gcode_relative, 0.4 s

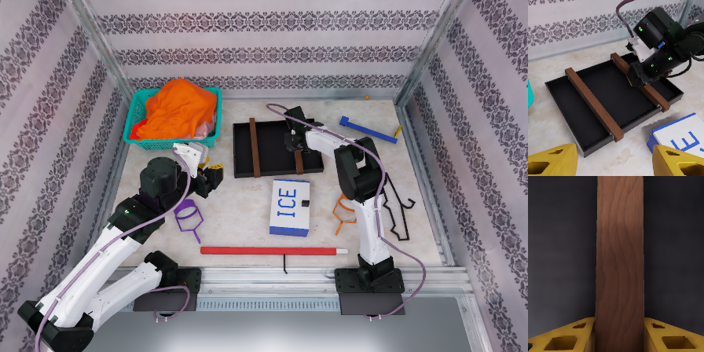R 501 -113 33, 51 2 -86, 5 -100 1, 22. L 244 142 296, 77 -52 -36, -52 -85 11, 41. Camera -164 -4 945, 50 2 -87, 0 -100 -2

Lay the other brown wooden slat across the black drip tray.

T1 G91 G1 X3.0 Y3.2 Z0.2 A0.2 B-0.5 C0.3 S41.0
T2 G91 G1 X8.3 Y-1.1 Z-2.8 A0.3 B-1.9 C-0.7 S45.5
